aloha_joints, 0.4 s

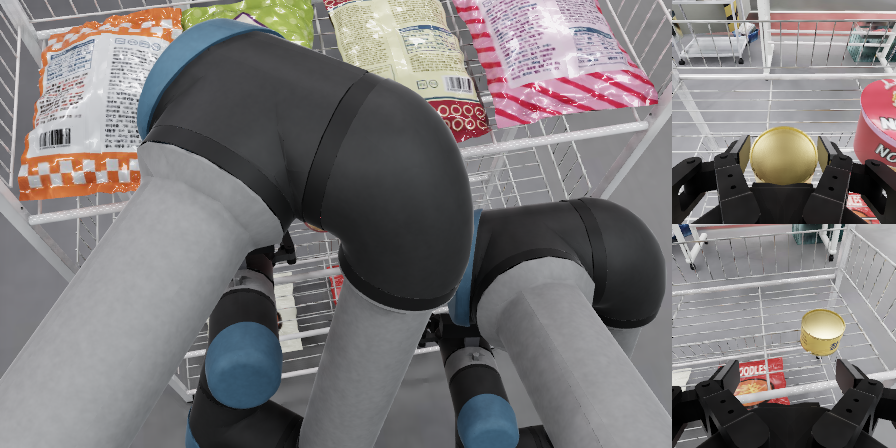R joints -182 31 82 -259 -95 4, 468 -156 -451, 82 -12 -56, -15 -99 0, 85. L joints -217 -2 117 -256 -60 -22, 545 161 -211, 84 -1 -54, -1 -100 0, 58. Camera 129 101 594, 44 -8 -89, -17 -99 0
[-3.782, -0.037, 2.042, -4.472, -1.047, -0.381, 0.69, -3.177, 0.549, 1.437, -4.528, -1.665, 0.068, 1.00]

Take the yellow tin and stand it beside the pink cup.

[-3.779, -0.033, 2.037, -4.462, -1.050, -0.385, 1.00, -3.207, 0.559, 1.392, -4.486, -1.771, 0.132, 1.00]
